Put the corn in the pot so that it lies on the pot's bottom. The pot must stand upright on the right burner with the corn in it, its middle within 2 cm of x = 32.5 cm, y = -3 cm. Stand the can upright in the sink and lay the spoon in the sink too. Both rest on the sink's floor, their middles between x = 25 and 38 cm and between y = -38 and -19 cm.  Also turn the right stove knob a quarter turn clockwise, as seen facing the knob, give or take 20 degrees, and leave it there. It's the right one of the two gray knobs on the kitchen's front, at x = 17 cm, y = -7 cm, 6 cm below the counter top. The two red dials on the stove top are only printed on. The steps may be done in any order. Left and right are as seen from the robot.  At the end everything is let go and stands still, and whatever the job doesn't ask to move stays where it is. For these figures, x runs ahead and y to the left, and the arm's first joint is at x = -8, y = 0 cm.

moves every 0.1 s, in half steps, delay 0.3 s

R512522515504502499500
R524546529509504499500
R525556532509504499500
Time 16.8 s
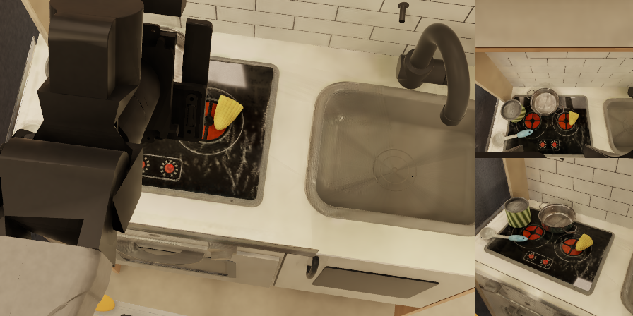C573 R482650315509569572599501487074

R535576529507514498500
R540578532509522499500
R546586533509530499500
R550594532509536499471
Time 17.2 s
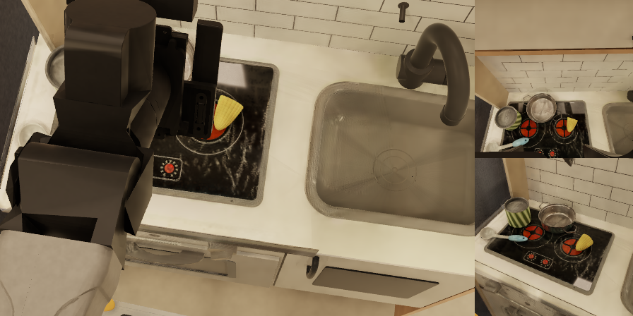C573 R485654318511565575599501484074

R553598531511538498471
R550594527511538498484
R546592526511536498506
R543588529511534498500
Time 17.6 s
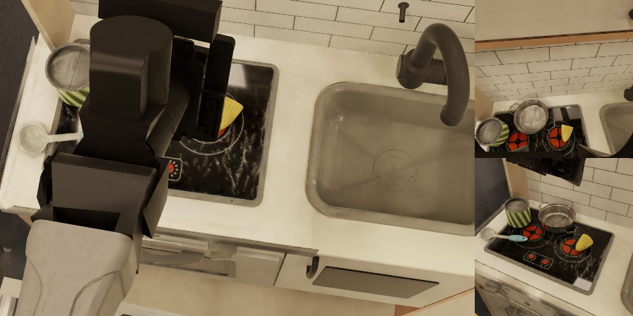C573 R489663322519562577597501476061

R538586526511530498500
R528566516507522498500
R518558508503514499500
R513552506500510500500
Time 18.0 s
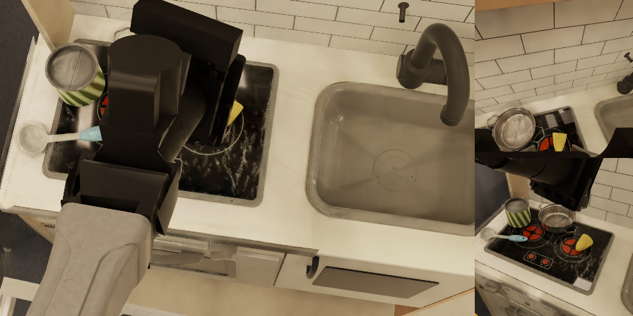C573 R495678327532557576592500460045

R508562503495506503500
R504572493490506503500
R502570488489504502500
R503562486489504502500
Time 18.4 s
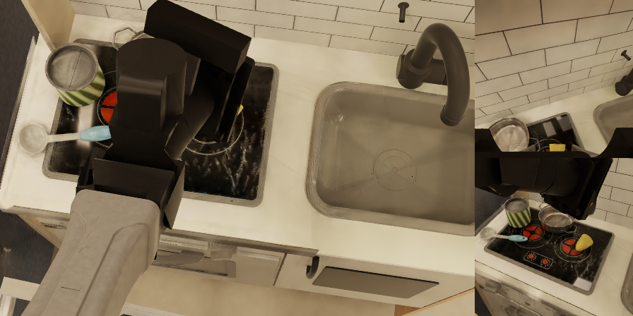C573 R498682331537553576590501455045

R503558486490504503500
R503556484489504502500
R501558484489504502500
R502560482489504502500
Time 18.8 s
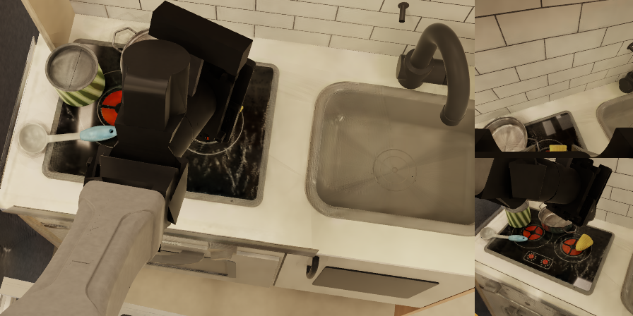C573 R498687332537554576589501455045

R503554480489504502500
R501550477489504502500
R501544477489504502500
R501544477489504502500
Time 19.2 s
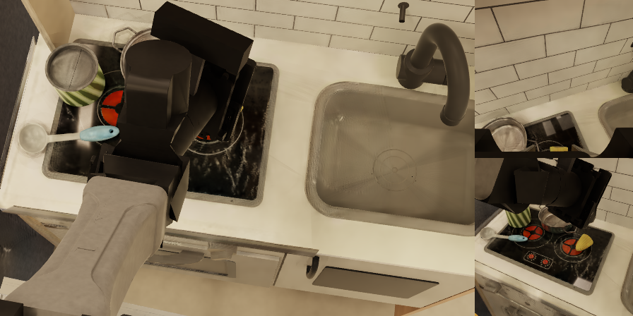C573 R498689333537554575589501455045

R501546477489504502500
R502546475489504502500
R501540477489504502500
R503524486493504502500
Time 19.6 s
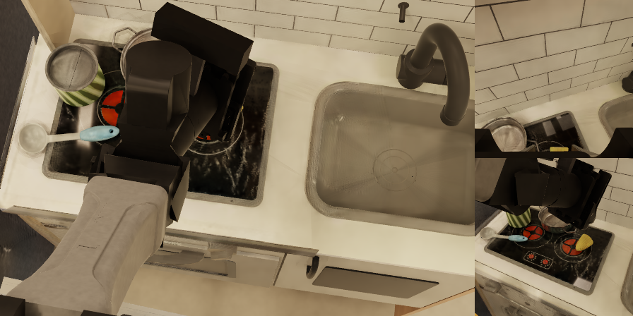C573 R498690333537554575589501455045

R504506495
hold
hold
hold
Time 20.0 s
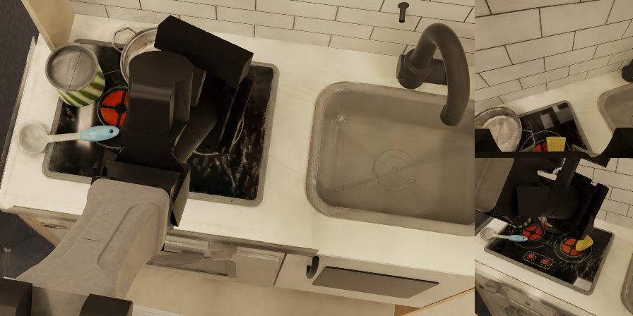C573 R498695331538558572589499454045

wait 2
R508518509502504501500
R517534518504508501500
R521546532506506500500
R520536541509504499500
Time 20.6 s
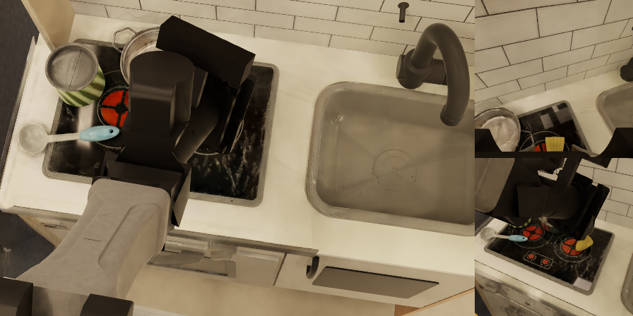C573 R499695330539558572588499453045

R514510545514500496500
R511494544516498497500
R507488541516498497500
R507492536511498498500
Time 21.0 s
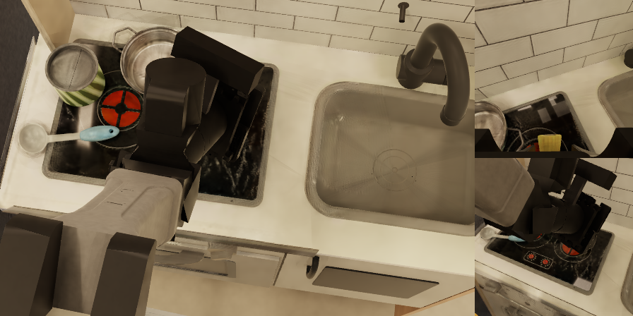C573 R501706331540562568587498450045

R504496531510498497500
R503496528507498498500
R503494528510496497500
R504492527510496497500
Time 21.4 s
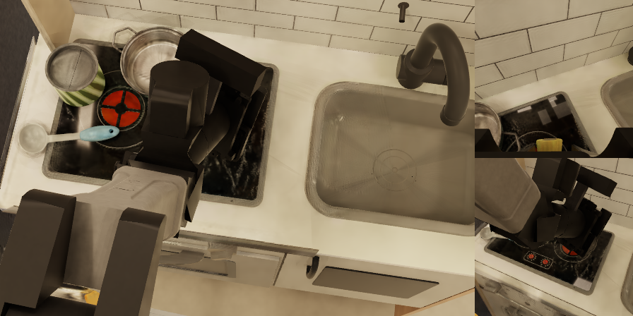C573 R501709332540561569587499450045

R504494527508496496500
R502492524507496498500
R502490524507496498500
R501490522505496497500
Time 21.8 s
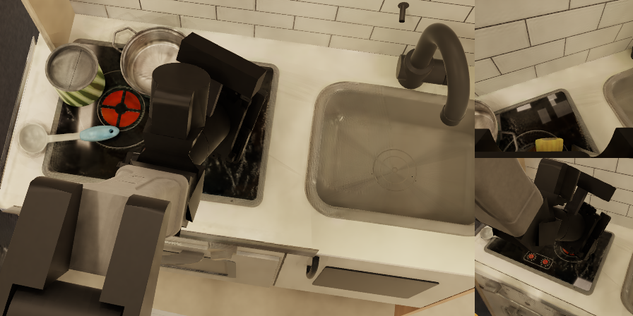C573 R502712332540561568587499450045

R501490522505496497500
R501490522505496497500
R502490520505496497500
R500490519
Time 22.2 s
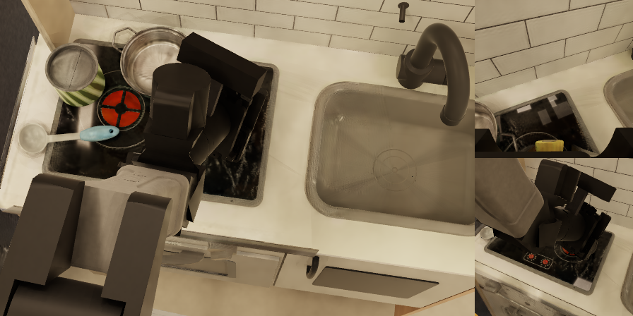C573 R502712333540560569587499450045

R500492513
R499492510
R499492508
R499494504
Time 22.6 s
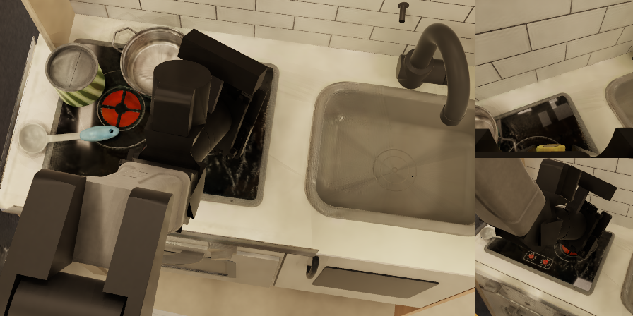C573 R502712334541559569587499450045

R497496501
R497498501
hold
R497498501500500500495
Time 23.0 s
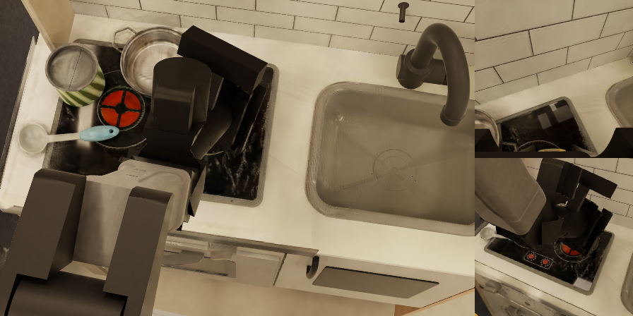C573 R502711335541558570587499451045

R497498501500500500495
R498498499500500500490
R498498499500500500490
R498498499500500500495
R500500500500500500490
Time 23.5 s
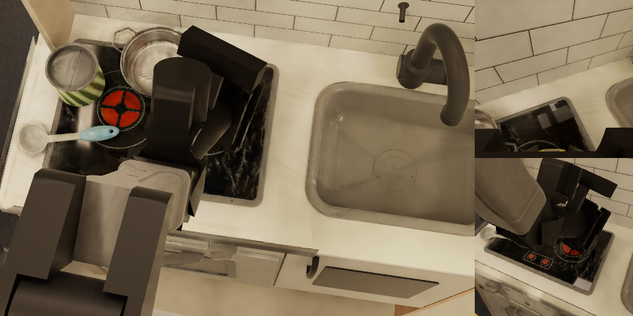C573 R502711335541558570587499451037

R500500500500500500495
R500498500500500500495
R492476491495492503495
R487452483490482505505
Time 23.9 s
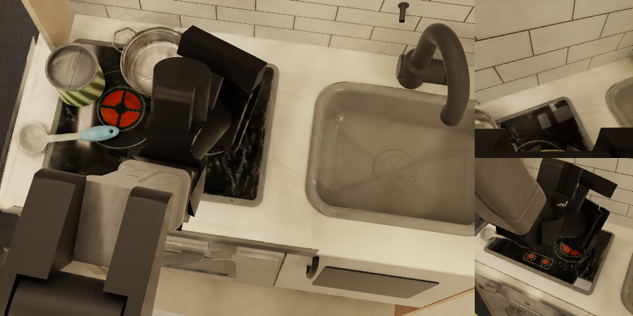C573 R502711335541558570587499451030

R482420477490466503500
R484396478495454503500
R476418454492450504500
R461454428487446506500
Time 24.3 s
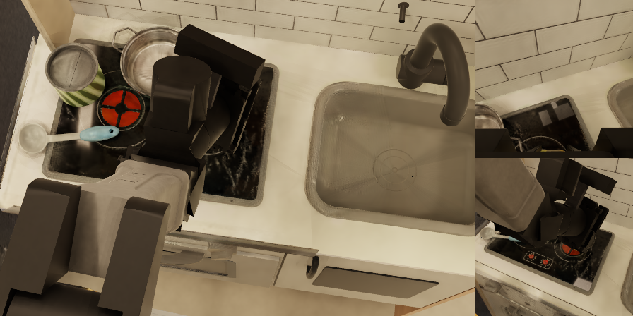C573 R501708334537560571589499455030

R454494423481456506500
R429522423481454506500
R410534429484452505500
R419532439486460504500
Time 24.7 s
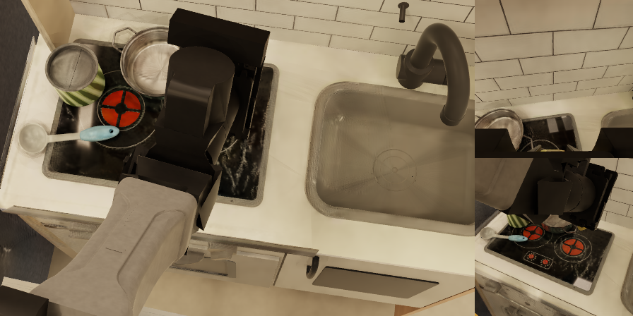C573 R501689332522555580597499474030

R422522480493458502500
R426514519500458500500
R435516529503462499500
R442522548503458499500
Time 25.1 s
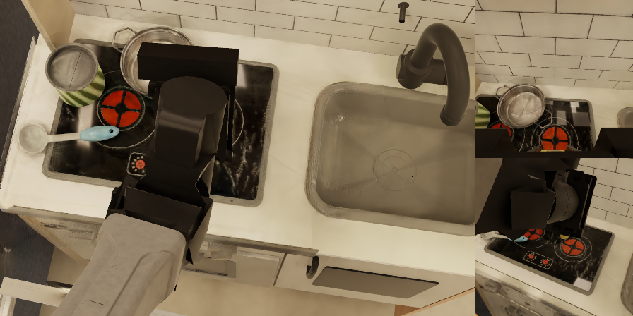C573 R492690325505559581600499494030

R448520565504456499500
R459512560504462499500
R459518560502458501500
R457530559495452503500
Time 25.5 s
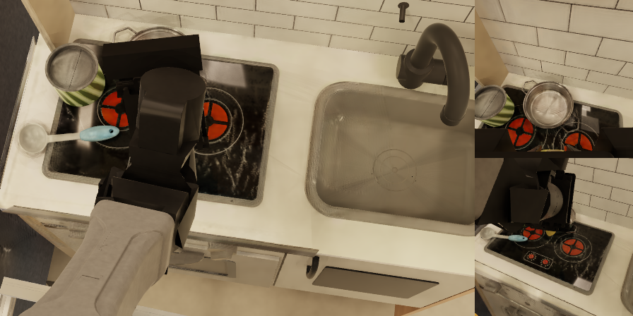C573 R483694329490560579599500513030

R464532543493462502500
R475538531493464502500
R481540519490468503500
R489542526490472503500
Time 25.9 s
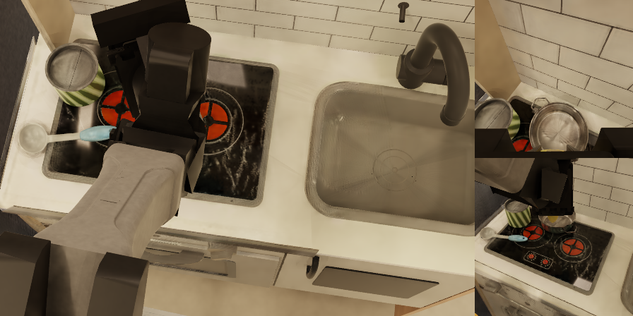C573 R479696341475558577595499532030

R491538520490476503500
R496540505493484502500
R499542496493490502500
R501544492493494502500
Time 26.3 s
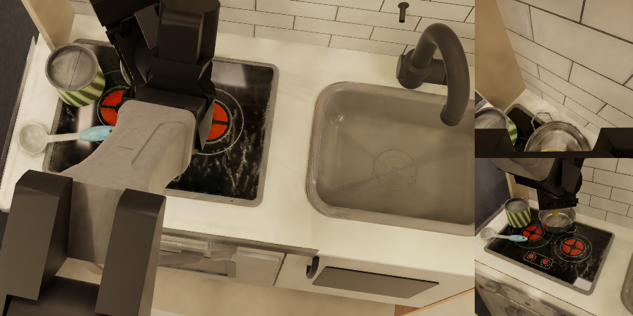C573 R476699349463558573589498546030

R502540494495496503500
R504534499
R507528504
R508526509502498501500
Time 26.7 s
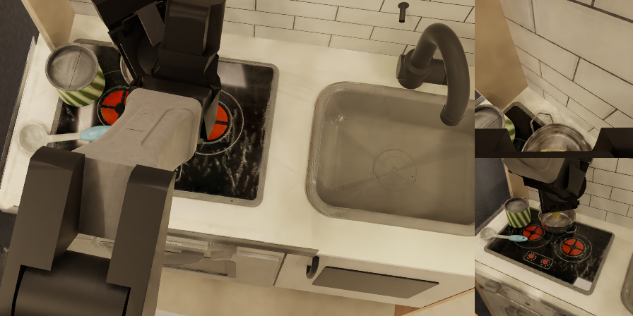C573 R476703350460559570586499551030

R506522508
R506516508
R506510506
R504508506
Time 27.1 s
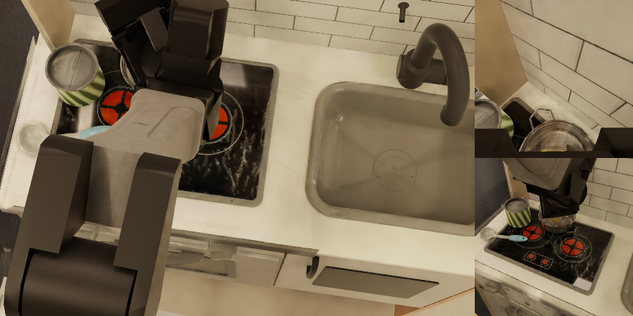C573 R476706350459559569586500551030

R505508504
R506508502
R504508501
R502506501
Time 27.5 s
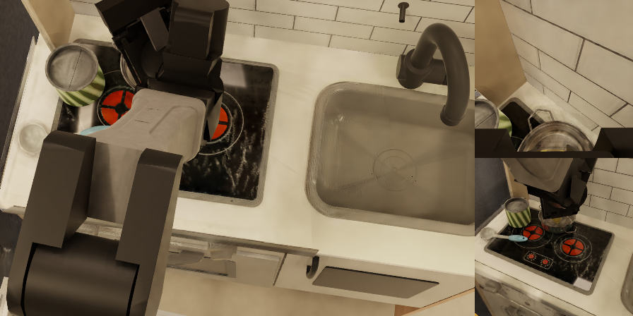C573 R476707351458559569586499552030

hold
hold
hold
hold
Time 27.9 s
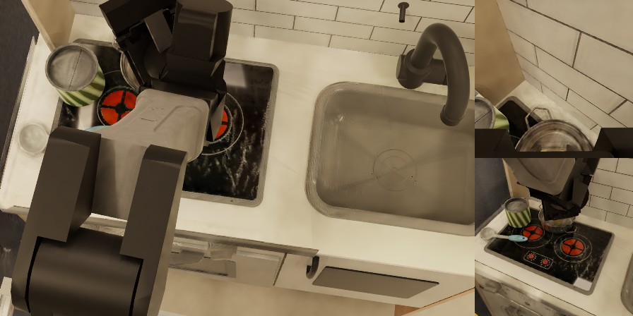C573 R477708351458559569586500552030

R500500500500500500516
R501500498500500500516
R500500500500500500511
hold
